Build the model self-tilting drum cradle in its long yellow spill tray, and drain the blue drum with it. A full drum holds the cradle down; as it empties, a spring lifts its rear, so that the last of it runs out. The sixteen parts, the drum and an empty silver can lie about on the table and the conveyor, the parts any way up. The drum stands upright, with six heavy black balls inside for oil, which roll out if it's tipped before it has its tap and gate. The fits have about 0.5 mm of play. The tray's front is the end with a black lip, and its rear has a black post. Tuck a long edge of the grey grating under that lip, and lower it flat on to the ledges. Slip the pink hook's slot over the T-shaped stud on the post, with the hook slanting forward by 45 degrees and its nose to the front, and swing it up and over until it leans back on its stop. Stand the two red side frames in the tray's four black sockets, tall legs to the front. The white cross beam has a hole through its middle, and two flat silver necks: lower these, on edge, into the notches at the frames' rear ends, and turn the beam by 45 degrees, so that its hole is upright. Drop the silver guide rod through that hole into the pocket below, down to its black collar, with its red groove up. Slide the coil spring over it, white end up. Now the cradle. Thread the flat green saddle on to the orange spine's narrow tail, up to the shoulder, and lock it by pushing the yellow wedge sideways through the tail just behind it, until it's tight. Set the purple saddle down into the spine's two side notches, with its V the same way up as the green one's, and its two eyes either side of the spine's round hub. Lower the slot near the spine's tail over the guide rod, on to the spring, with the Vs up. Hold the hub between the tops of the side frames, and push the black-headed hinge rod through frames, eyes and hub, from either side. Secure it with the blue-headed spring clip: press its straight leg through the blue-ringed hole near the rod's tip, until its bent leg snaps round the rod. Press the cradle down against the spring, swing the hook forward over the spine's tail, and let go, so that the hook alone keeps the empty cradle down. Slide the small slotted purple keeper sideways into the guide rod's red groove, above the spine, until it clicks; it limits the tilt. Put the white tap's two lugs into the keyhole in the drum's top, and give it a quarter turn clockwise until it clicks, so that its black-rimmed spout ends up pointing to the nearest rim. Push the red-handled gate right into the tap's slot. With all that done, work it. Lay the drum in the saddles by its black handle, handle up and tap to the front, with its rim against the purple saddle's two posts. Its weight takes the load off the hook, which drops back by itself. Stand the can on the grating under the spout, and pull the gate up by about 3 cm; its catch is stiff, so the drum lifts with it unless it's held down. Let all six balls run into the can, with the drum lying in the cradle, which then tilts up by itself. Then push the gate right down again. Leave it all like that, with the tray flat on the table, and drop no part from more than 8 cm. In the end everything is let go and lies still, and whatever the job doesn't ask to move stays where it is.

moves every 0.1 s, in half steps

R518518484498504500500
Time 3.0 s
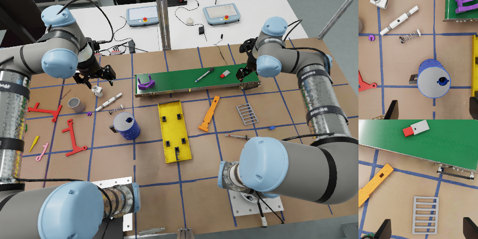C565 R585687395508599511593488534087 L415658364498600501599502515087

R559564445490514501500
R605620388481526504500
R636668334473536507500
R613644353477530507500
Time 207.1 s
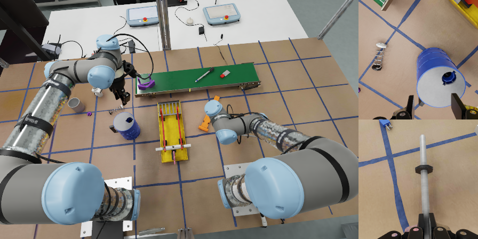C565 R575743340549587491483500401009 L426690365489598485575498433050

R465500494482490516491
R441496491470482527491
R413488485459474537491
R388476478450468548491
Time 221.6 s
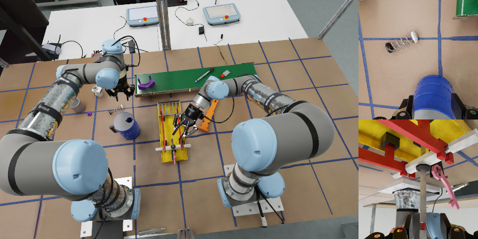C565 R492712326443542430578500437038 L422704377484598488597518517050

L479558536518408516500
L479560536518406516500
L479560536518406516500
L479560536518404516500
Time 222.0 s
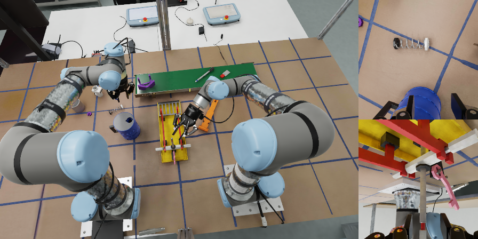C565 R492712326443542430578500437038 L419711381482598489581521554050

L478562533518404516500
L478562532518404516500
L478562532518406516500
L478560530518408514500
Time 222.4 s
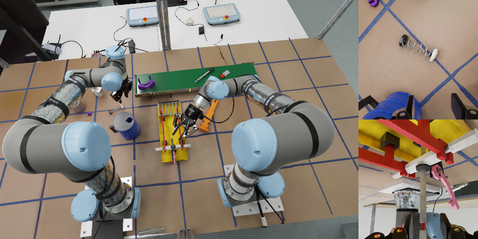C565 R492712326443542430578500437038 L417718385480597489552520583050

L478558528518410514500
L479558526518412514500
L479556524518416514500
L479554522519418512500
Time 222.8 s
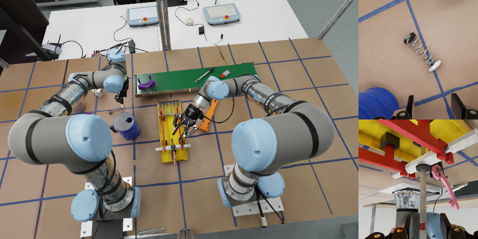C565 R492712326443542430578500437038 L414725389479597489517515597050

L481552520517422512500
L482548518517428510500
L484546516515432510500
L484542514515438510500
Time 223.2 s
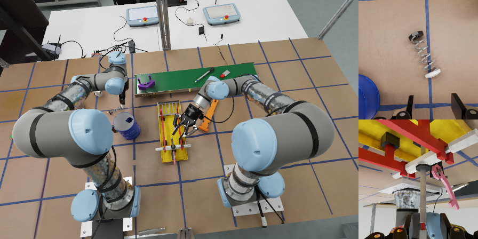C565 R492712326443542430578500437038 L412731391478597489486508599050

L484538512513444510500
L487534510511450507500
L489530509509456507500
L491526507507464505500
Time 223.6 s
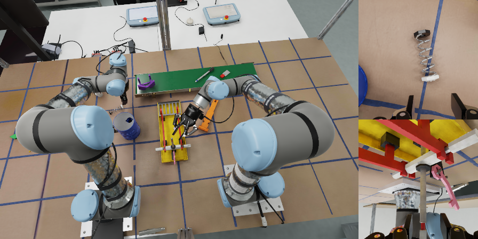C565 R492712326443542430578500437038 L411734393477597489466502594050

L491520505505472505500
L494516503504480502500
L496510501504486502500
L498506500502492502500
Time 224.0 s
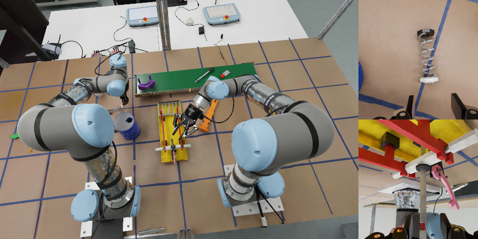C565 R492712326443542430578500437038 L410736393477597489455499589050

L498504500
L498504498
hold
hold
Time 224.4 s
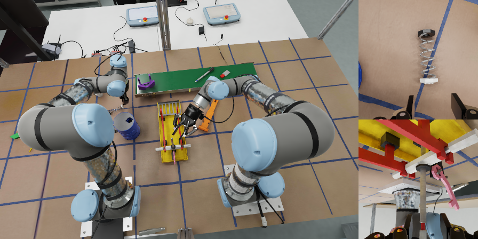C565 R492712326443542430578500437038 L410737393476597489454499589050

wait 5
L496510500500500498508
L490518497500500498508
L487526494500500498508
L485530492500500500508
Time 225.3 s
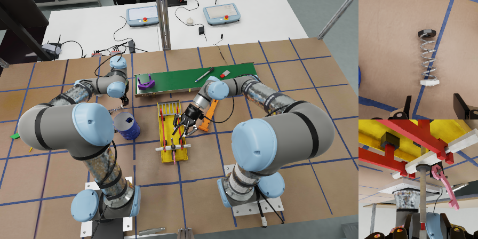C565 R492712326443542430578500437038 L409738393477597489454499589055

L485530492
L485528492
L485526494
L485524494
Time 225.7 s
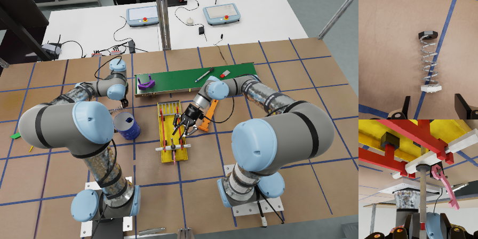C565 R492712326443542430578500437038 L408742392476597489454499589058

L487522494
L489520495
L491516495
L490514497
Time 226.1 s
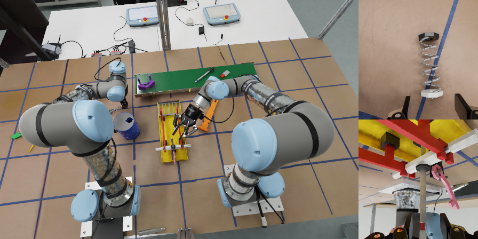C565 R492712326443542430578500437038 L406745391476597489454499589058

L492514497
L492512499
L494512499
L494512499
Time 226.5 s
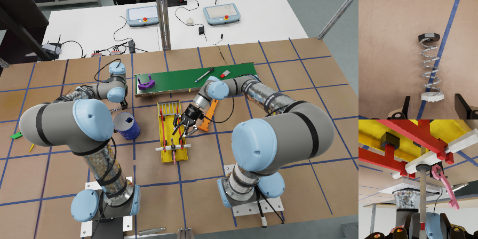C565 R492712326443542430578500437038 L406746391476597489454499589058

L494510499
L494510499
L496508500
L496506500
